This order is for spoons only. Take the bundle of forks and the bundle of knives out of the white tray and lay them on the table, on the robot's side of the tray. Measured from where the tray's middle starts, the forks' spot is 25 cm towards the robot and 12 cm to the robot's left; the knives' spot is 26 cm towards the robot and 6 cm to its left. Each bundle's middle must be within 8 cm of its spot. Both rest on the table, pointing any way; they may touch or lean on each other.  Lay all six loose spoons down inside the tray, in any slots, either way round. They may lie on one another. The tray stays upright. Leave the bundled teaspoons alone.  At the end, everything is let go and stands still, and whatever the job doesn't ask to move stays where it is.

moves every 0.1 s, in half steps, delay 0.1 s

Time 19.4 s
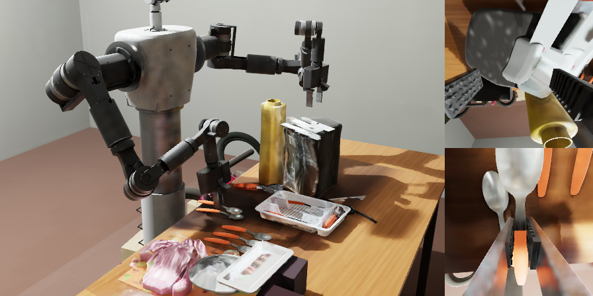C520 R500707675515599491442502418013e438662617 L590636757499600499444498417080e592622820

R619482512509500492490
R623494511512500492490
R622500513512502492490
R622500513512502492490
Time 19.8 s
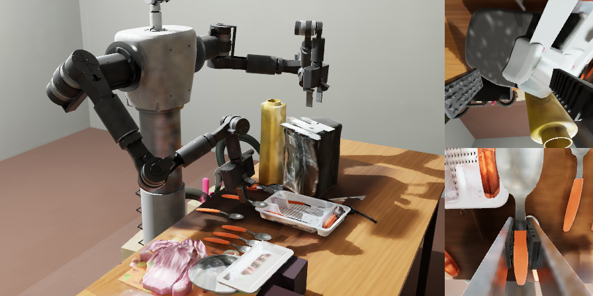C520 R521704676519598497443509418013e447657621 L590636757499600499444498417080e592622820

R621500515512500492490
R622500513512502492490e547472553
R620498514512502492490e551466558
R608498517509500496490
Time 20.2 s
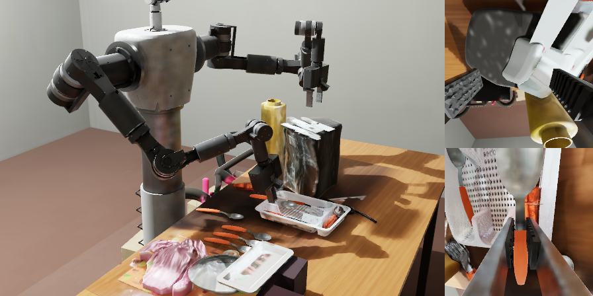C520 R549705679526596506443521420013e457651631 L590636757499600499444498417080e592622820

R598498514508500497490
R571496513
R543496510
R521496506
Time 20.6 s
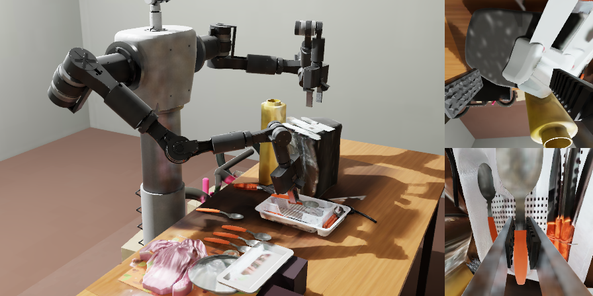C520 R566706680528595511443525422013e466643640 L590636757499600499444498417080e592622820

R507496503
hold
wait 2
R500512500
R500524500501498497490
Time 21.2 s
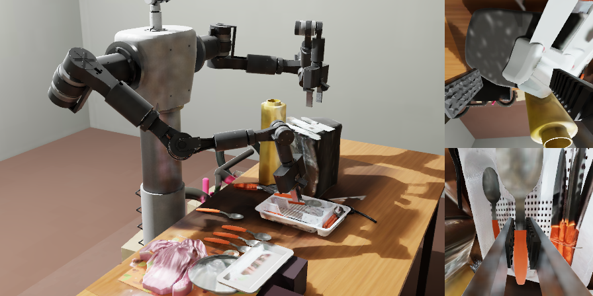C520 R568705681528595511443525421013e468640642 L590636757499600499444498417080e592622820

R498540501
R498554504
R497546502
R497532502
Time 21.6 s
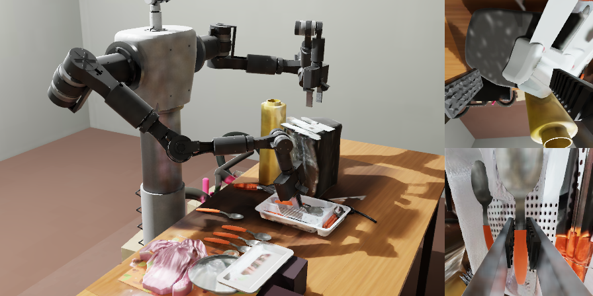C520 R569713681530595511444526421013e467642643 L590636757499600499444498417080e592622820

R498516501501498502514
R498508501501498502513
R500502500500500500509
hold
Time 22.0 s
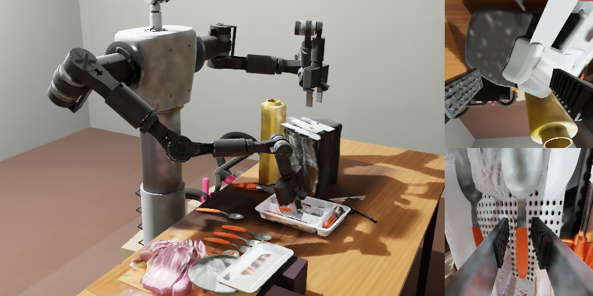C520 R569716681529595511445526421025e467643644 L590636757499600499444498417080e592622820

Re502494492
Re503494493
hold
hold
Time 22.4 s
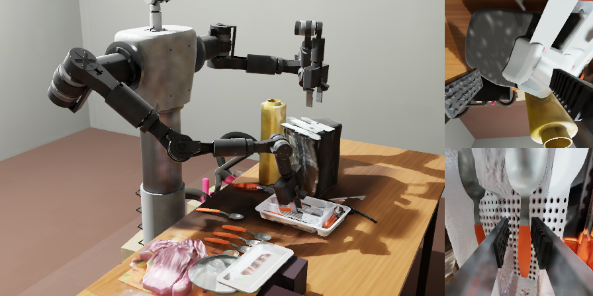C520 R569716682529595512446526420025e467642643 L590636757499600499444498417080e592622820

hold
R496478498
R493454497
R479448483487500506520
R461452471474500515520
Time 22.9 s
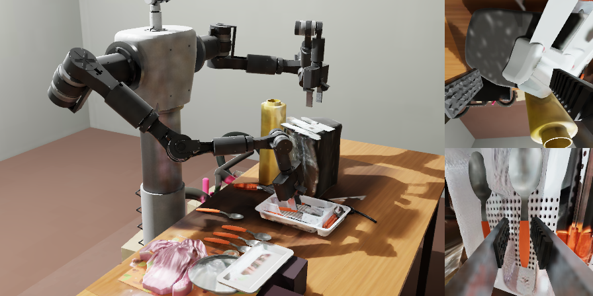C520 R567711681527596510445524420032e467642642 L590636757499600499444498417080e592622820

R454474468472498516509
R456494470477498516500
R467504476485500510500
R480504485492500506500
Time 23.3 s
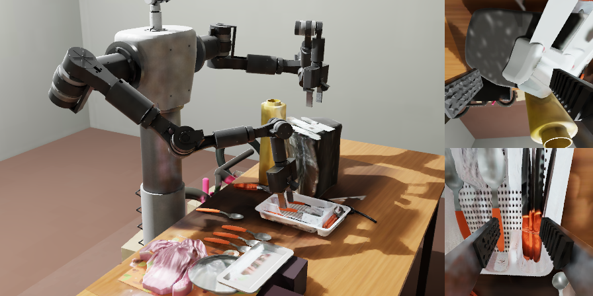C520 R558707674516598493444504418047e469638640 L590636757499600499444498417080e592622820

R489504491
hold
hold
hold
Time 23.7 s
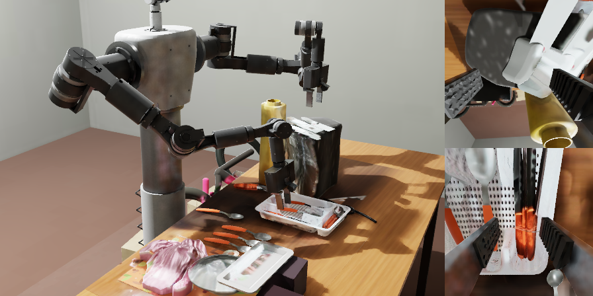C520 R556707673514599491444501417047e469638640 L590636757499600499444498417080e592622820

R498512501500502500500
R497524499
R499530498
R502532499
R496520493
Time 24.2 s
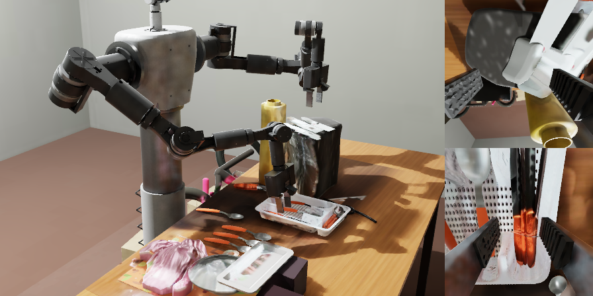C520 R556710672515598490443501418047e468639640 L590636757499600499444498417080e592622820

R489510488
R495512489
R501516494
R503518501
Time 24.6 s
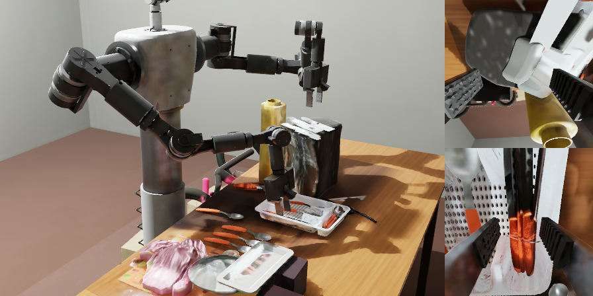C520 R555714671515598490443501418047e467640640 L590636757499600499444498417080e592622820

R501516502
R502516503
R504516502
R502510503
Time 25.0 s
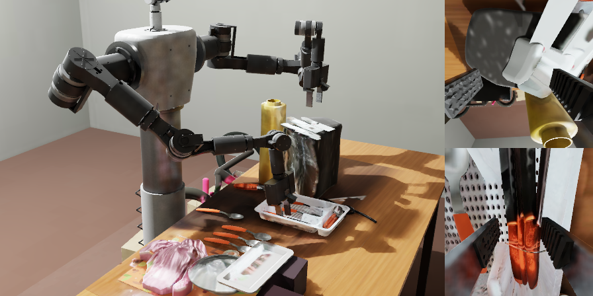C520 R556717670514598490442500418047e467641641 L590636757499600499444498417080e592622820

R499504503
hold
hold
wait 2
R500502500500502500460
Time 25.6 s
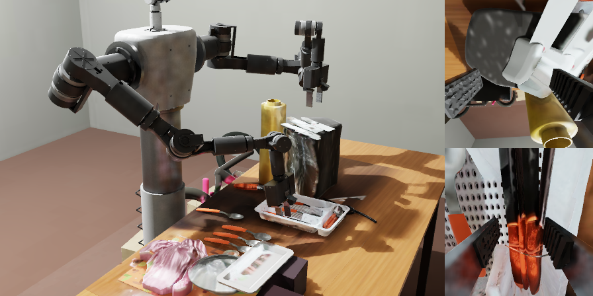C520 R556719670514599490442500418047e467641641 L590636757499600499444498417080e592622820

R500502500499502498460
R501500502500500500462
R500500500500500500462
R500500500500500500462
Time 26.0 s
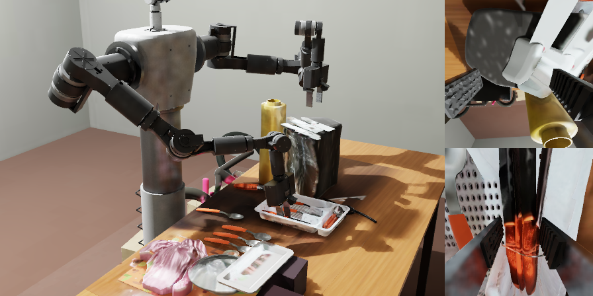C520 R556719670514598490442500418039e467641642 L590636757499600499444498417080e592622820

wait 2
R500488500
R500474500
R500450500
R502432499
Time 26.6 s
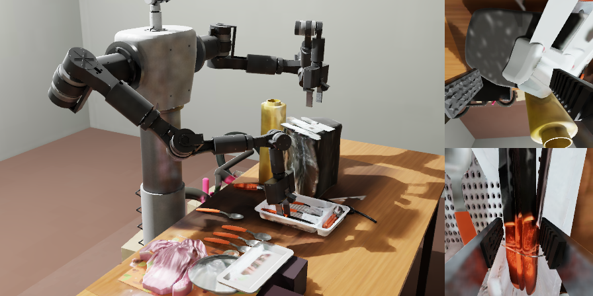C520 R556717671514599490442500418039e468640641 L590636757499600499444498417080e592622820

R482434527501492497490
R460442556501484497490
R438472580502474499490
R425498596503470498490
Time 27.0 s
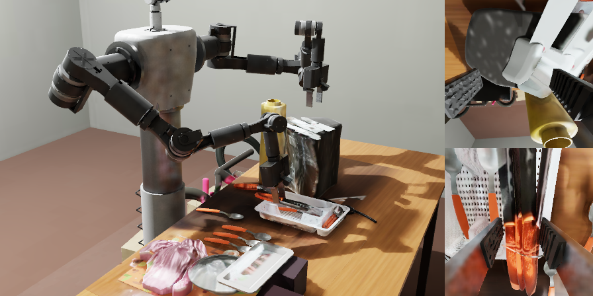C520 R550703679516598492449501414039e467641638 L590636757499600499444498417080e592622820

R419510602504466499490
R418512603503464501490
R418510603502464499490
R419510605503464498490
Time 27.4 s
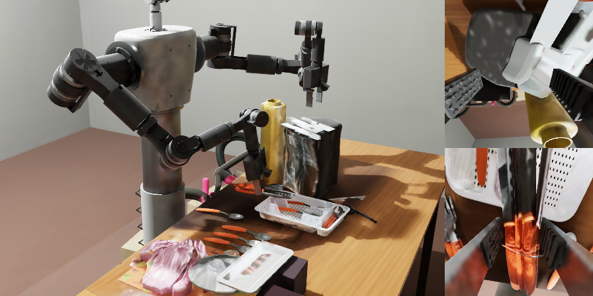C520 R534704699518598498471503404039e462648640 L590636757499600499444498417080e592622820

R423510597503470501490
R429508588503478501490e478530543
R450504565502486499490e483524536
R466504547503492501490
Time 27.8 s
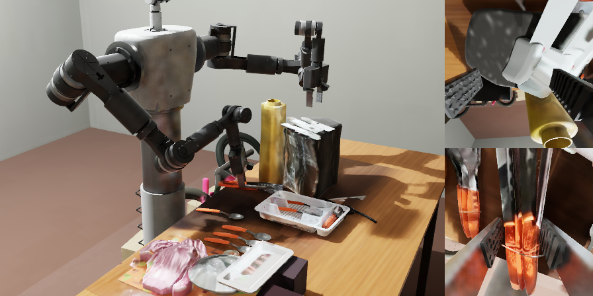C520 R520706716518598502489504401039e458653646 L590636757499600499444498417080e592622820

R485502520
R494500506
hold
hold
